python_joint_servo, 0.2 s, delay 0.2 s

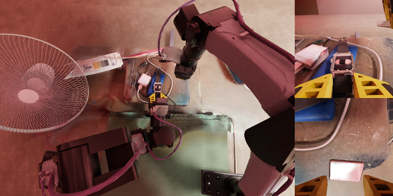R joints 27 131 116 -70 1 -51, 412 -99 70, 7 3 -100, 98 -20 6, 37. L joints -67 136 51 70 -70 -14, 306 -12 26, 99 7 -9, 7 -100 -1, 20. Camera 153 1 544, 26 5 -96, 11 -99 -3
right.servo_j([0.475, 2.285, 2.020, -1.229, 0.009, -0.892])
right.gripper.move(0.037)
left.servo_j([-1.170, 2.367, 0.888, 1.215, -1.229, -0.237])
left.gripper.move(0.020)

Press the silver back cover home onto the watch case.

right.servo_j([0.547, 2.281, 2.013, -1.243, 0.008, -0.906])
right.gripper.move(0.033)
left.gripper.move(0.015)
